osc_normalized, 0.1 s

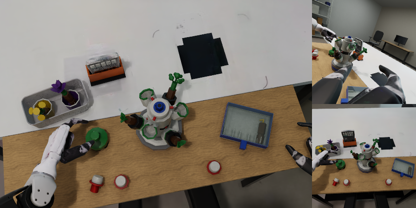R 341 -287 219, 60 80 3, 75 -58 31, 51, tips 1 86 170, 0 153 180, -12 94 122, -29 102 125, -46 105 121. L 452 203 117, 19 -81 -55, 98 17 9, 46, tips -3 98 159, -3 167 162, 11 110 106, 31 106 108, 49 108 108. Camera 181 63 1005, 34 -5 -94, -15 -99 0

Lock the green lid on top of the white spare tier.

[0.001, 0.000, -0.002, 0.000, 0.000, 0.000, -0.10, 0.000, 0.000, 0.000, 0.000, 0.000, 0.000, 0.000, 0.000, 0.000, 0.000, 0.000, 0.000, 0.000, 0.000, 0.000, -0.003, 0.007, -0.019, -0.020, 0.009, 0.020, 0.00, 0.000, 0.000, 0.000, 0.000, 0.000, 0.000, 0.000, 0.000, 0.000, 0.000, 0.000, 0.000, 0.000, 0.000, 0.000]
